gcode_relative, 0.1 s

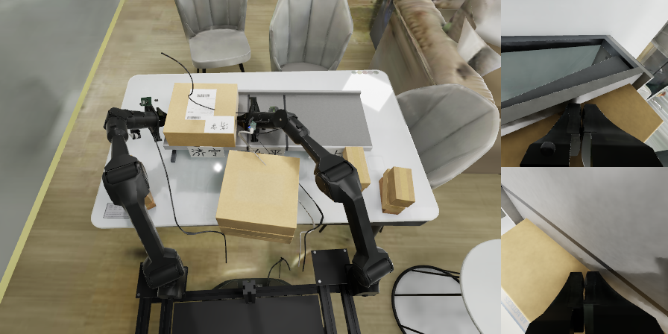R 532 79 142, 48 67 -57, -75 -3 -66, 0. L 545 356 141, 56 -50 -66, 82 23 53, 0. Camera -136 49 954, 50 0 -87, -1 -100 -1

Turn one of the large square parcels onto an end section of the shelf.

T1 G91 G1 X0.0 Y0.0 Z0.0 A0.2 B0.1 C-0.1 S0.2
T2 G91 G1 X0.3 Y-0.1 Z-0.3 A0.0 B0.0 C0.3 S0.0
